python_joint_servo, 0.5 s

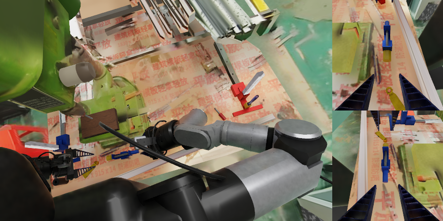R joints -8 -72 44 -128 95 -32 32, 195 -90 112, 7 77 -63, 100 -9 1, 46. L joints -39 79 -77 -110 -46 -30 13, 213 135 89, -7 -76 -64, -100 10 0, 51. Camera 74 -247 843, 31 1 -95, -31 -94 -11
right.servo_j([-0.144, -1.257, 0.771, -2.228, 1.654, -0.556, 0.566])
right.gripper.move(0.046)
left.servo_j([-0.673, 1.373, -1.336, -1.916, -0.808, -0.517, 0.235])
left.gripper.move(0.051)

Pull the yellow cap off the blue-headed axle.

right.servo_j([-0.137, -1.196, 0.816, -2.195, 1.753, -0.549, 0.610])
left.servo_j([-0.716, 1.337, -1.381, -1.932, -0.858, -0.473, 0.174])
left.gripper.move(0.052)
